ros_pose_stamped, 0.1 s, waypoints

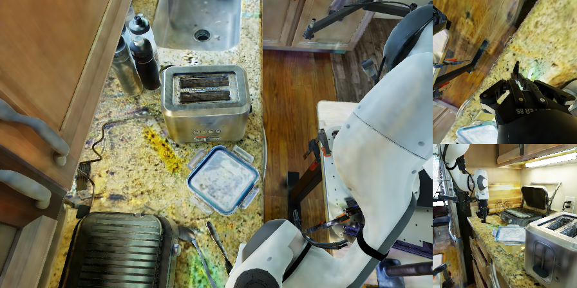R 428 368 60, -2 -1 -100, 82 58 -2, 19. Camera 494 360 850, 3 -45 -89, -100 -8 0
pose: {position: {x: 0.4282, y: 0.3679, z: 0.0603}, orientation: {x: -0.461, y: -0.887, z: 0.007, w: 0.009}}
gripper: {position: 0.0189}

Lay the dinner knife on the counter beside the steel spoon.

pose: {position: {x: 0.4387, y: 0.3787, z: 0.0354}, orientation: {x: -0.466, y: -0.885, z: 0.003, w: 0.003}}
gripper: {position: 0.0091}
